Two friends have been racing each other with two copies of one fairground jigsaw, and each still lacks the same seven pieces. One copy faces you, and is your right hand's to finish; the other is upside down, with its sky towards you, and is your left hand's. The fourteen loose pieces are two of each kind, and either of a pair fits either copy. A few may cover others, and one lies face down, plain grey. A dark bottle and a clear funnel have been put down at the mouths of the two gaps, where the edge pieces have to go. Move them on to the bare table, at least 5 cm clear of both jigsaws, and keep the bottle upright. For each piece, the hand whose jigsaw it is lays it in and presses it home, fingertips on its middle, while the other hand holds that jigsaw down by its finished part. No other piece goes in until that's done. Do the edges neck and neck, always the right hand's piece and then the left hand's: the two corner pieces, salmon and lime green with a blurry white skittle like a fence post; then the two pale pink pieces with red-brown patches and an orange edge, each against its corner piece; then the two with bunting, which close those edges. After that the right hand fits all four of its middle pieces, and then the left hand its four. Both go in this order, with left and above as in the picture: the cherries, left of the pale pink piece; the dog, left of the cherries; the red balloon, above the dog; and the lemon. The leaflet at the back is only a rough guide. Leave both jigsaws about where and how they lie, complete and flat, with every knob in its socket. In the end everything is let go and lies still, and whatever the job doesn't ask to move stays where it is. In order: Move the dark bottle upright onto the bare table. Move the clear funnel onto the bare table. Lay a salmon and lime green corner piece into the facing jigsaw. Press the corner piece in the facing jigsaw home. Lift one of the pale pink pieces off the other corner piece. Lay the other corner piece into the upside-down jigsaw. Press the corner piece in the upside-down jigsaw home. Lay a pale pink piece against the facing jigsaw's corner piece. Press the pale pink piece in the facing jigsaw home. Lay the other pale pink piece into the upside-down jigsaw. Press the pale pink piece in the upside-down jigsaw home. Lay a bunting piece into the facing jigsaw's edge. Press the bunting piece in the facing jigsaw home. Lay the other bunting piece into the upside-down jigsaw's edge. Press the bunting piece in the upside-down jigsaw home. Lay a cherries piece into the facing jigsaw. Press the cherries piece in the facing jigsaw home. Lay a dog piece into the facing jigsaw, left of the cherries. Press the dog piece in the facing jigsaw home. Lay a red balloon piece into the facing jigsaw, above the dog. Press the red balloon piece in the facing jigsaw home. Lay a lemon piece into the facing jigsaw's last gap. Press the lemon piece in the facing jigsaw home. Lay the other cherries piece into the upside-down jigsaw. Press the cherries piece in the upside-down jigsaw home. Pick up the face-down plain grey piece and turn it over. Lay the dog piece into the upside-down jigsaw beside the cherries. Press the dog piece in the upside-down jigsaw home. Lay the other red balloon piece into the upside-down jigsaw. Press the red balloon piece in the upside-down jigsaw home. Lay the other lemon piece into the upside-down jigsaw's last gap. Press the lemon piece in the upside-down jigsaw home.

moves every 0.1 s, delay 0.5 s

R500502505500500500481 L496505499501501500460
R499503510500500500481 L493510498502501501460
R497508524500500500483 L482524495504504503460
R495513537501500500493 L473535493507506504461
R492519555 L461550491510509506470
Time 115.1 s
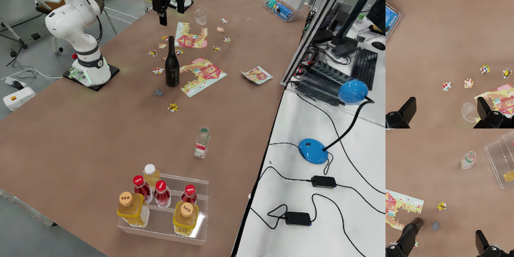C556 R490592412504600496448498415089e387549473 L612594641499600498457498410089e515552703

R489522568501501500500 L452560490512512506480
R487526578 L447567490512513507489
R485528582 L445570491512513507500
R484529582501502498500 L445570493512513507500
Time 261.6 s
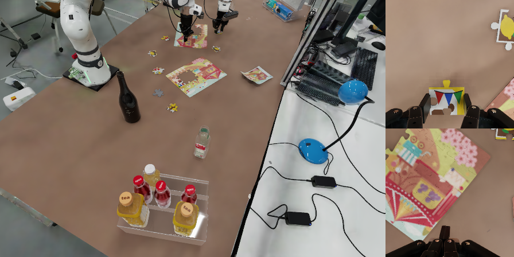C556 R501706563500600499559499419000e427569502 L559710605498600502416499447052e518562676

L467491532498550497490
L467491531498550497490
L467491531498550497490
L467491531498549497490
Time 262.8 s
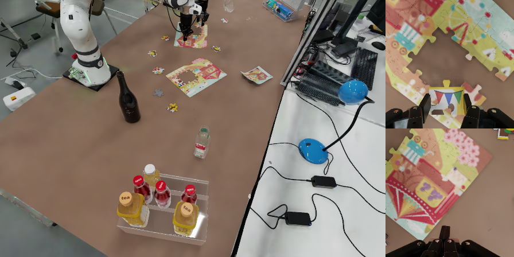C556 R500704563499600501560501420000e426569501 L526710628497600501444498583051e504552693

L491511507498515499490
L495511502499508499490
L497512500499504499490
L499511499
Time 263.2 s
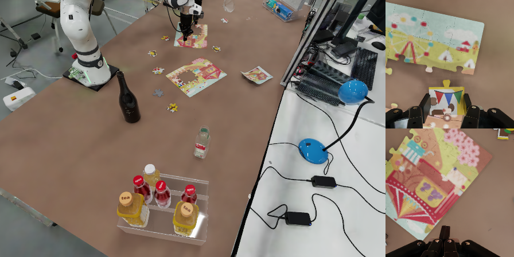C556 R500704563499600501560501420000e426569501 L517712636498600500489499599051e499551696

L499509498
L499507497
L499506496
L498504495
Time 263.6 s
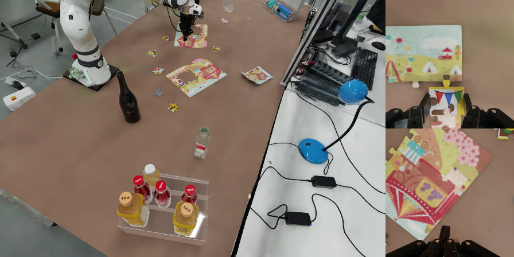C556 R500704563499600501560501420000e426569501 L514715639499600500506500600051e500551694

L498504494
L497503494
L497502494
L497501494
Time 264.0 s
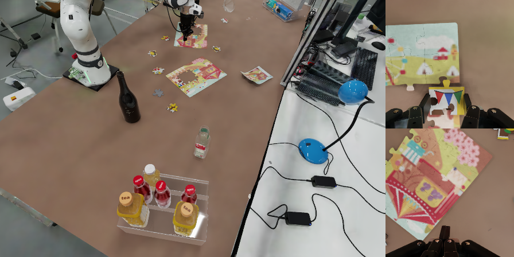C556 R500704563499600501560501420000e426569501 L514717640500600500508500600051e503552691

L497500494
L497500494
L497500495
L498500497
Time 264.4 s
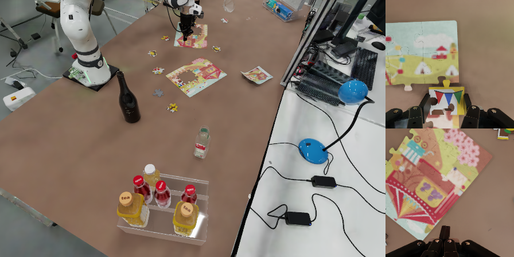C556 R500704563499600501560501420000e426569501 L514718640500600500508500600051e505553690

hold
hold
hold
R502502503
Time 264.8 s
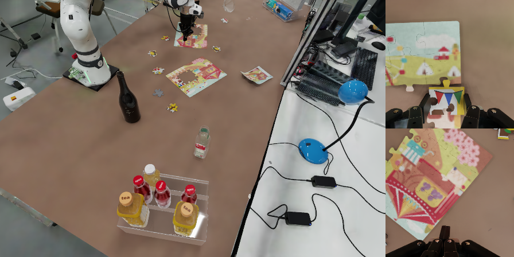C556 R500705563499600500560501420000e426569501 L514719639500600499507501600051e505553690

R504504506
R511511514
R516517521
R520522527
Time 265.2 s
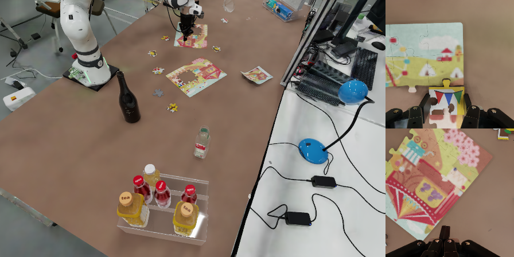C556 R501705564499600501560501420000e427569502 L513719639500600499506501600051e505553689

R523526529
R520523523
R517518516497501500500
R512514507496501499500
R508510501496501499500
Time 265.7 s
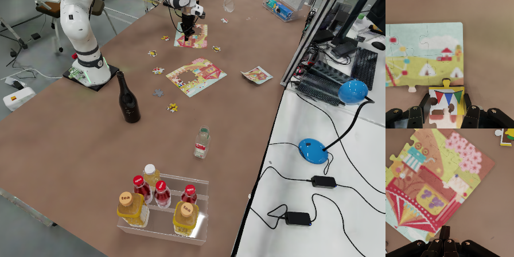C556 R504707567499600502560502420000e429572503 L513719639500600499506501600051e505553689

R504507498495500499500
R502506496495500499500
R502505496495500499500
R501505495496500499500
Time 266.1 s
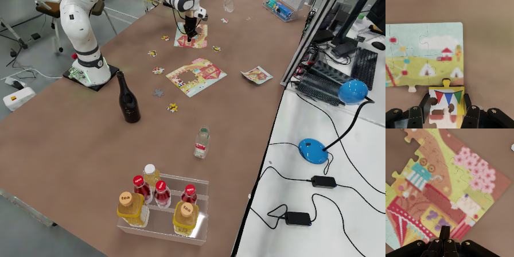C556 R508713575498600504559505420000e435580507 L513719639500600499506501600051e505553689

R501506495496500498500
R501506495496500498500
R501505495496500498500
R502504496496500498500
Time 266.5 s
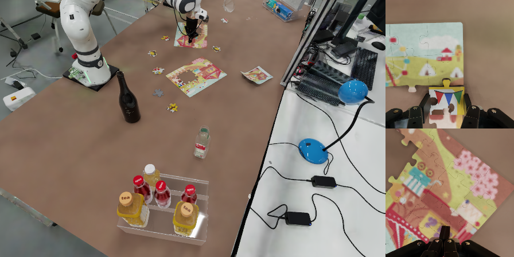C556 R509716576498600504559505420000e437582508 L513719639500600499506501600051e505553689

R502504497496500498500
R502503497496500498500
R502503497496500498500
R502503497496500498500
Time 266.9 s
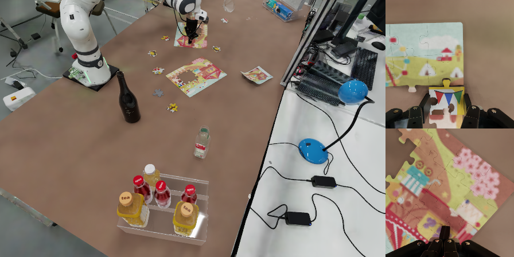C556 R509717576497600504559505420000e437583508 L513719639500600499506501600051e505553689

R502503496496500498500
R502503496496500498500
R502503496497500498500
R502503496497500497500
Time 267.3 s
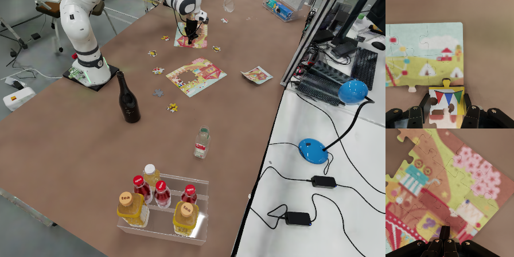C556 R509718576497600504559505420000e438584508 L513719639500600499506501600051e505553689

R502503496497500497500
R502503496497500497500
R502503497497500497500
R501504496497500497500
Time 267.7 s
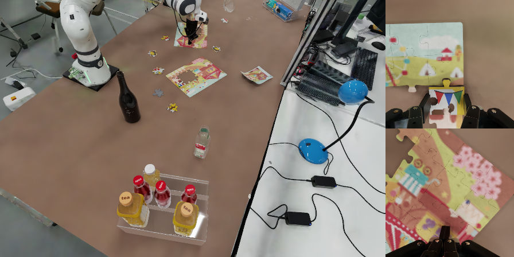C556 R509719576497600504559505420000e438584508 L513719639500600499506501600051e505553689

R501505496497500498500
R500507496498500498500
R499508495
R499510495
R498512494
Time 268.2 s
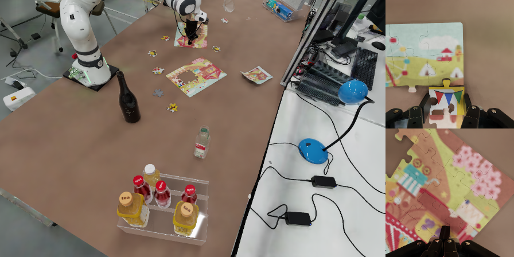C556 R509719575497600503559504420000e438584509 L513719639500600499506501600051e505553689

R497513494
R497513494
R497513494
R497513494
R498513494
R498513494
R497513494
R497513494
R497513494
R498513494 L500501499500501500490
R497513494 L500502498500502500490
R497513494 L500502498
R497513494 L501502498
R497513494 L501502498
R497513494 L501502498
R498513494 L501502498
R497513494 L501502497
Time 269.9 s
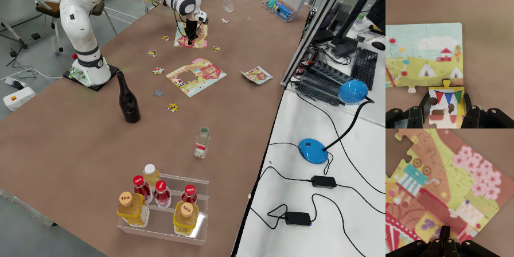C556 R509719575498600503559503420000e438584509 L513719639500600499507501600051e505553689

R497513494 L500502497
R497513494 L499501497
R497513494 L499501497
R497513494 L498500498
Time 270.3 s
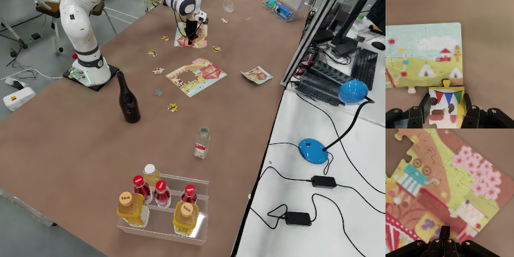C556 R509719575498600503559503420000e438584509 L513719639500600499508501600051e505553689

R497513494
R497513494
R497513494
R498513494
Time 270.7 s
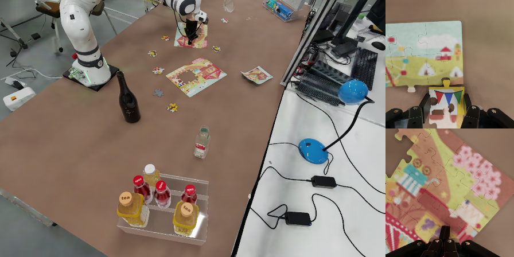C556 R509719575498600503559503420000e438584509 L514719638500600499508501600051e506554689

R497513494
R497513494
R497513494 L501499501
R497513494 L501499501
